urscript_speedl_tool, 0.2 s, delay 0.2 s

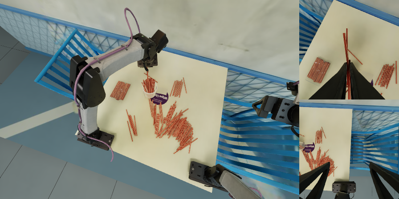R 421 381 118, 14 89 44, 96 -1 -29, 90. L -19 531 443, -9 87 48, 99 4 11, 7. Camera 699, 0 93 38, 100 0 0

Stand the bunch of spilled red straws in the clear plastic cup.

speedl(in_tool([0.000, 0.000, 0.000, 0.00, 0.00, 0.00]), a=5) # right
rq_move(0) # right
speedl(in_tool([-0.033, -0.001, -0.070, 0.00, 0.67, 0.01]), a=5) # left
rq_move(248) # left
